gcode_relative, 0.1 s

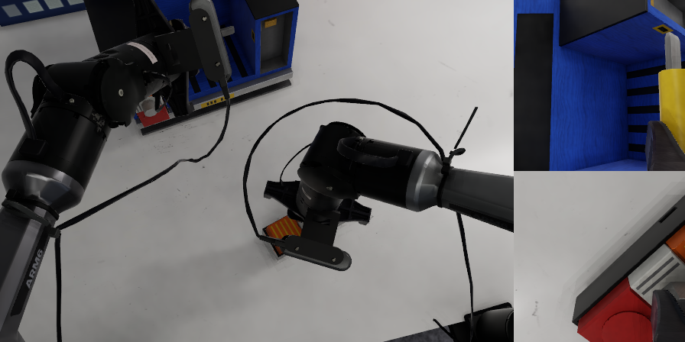R 230 -53 79, -1 -1 -100, 50 86 -1, 20. L 455 66 249, 67 -43 -61, -70 -8 -71, 16. Camera 91 66 683, 36 -9 -93, -24 -97 0

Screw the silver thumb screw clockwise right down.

T1 G91 G1 X0.0 Y0.0 Z0.0 A0.0 B0.0 C-11.7 S7.7
T2 G91 G1 X0.0 Y0.0 Z0.0 A0.0 B0.0 C0.0 S0.0
